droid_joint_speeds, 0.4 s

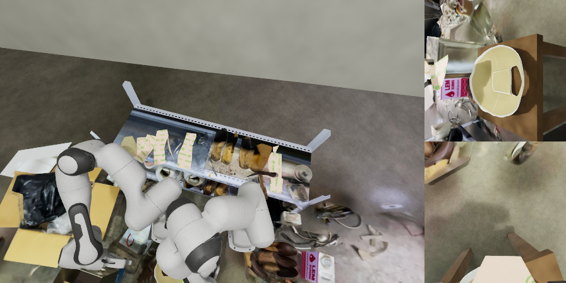R joints -75 -39 -151 -145 -98 165 22, -316 -45 317, -6 0 -100, -93 36 5, 54. L joints 50 59 60 -148 -32 126 17, -245 371 386, -5 -77 -64, 3 64 -77, 59. Camera -127 -27 1527, 46 3 -89, 9 -100 2

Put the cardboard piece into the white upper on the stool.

[-0.27, -0.21, 0.01, 0.17, -0.20, -0.06, -0.05, 0.33, 0.00, 0.00, 0.00, 0.00, 0.00, 0.00, 0.00, 0.23]
